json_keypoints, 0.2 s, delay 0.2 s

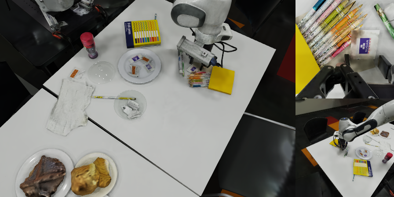R 710 175 10, 2 0 -100, -100 1 -2, 52. Camera 900 -372 716, -30 35 -89, 75 66 0
{"arm": {"points": [707.4, 175.3, 130.2, 745.3, 174.7, 10.8, 673.8, 175.3, 9.6]}}

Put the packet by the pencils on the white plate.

{"arm": {"points": [703.7, 174.2, 126.9, 726.3, 173.2, 7.1, 683.5, 173.6, 6.7]}}
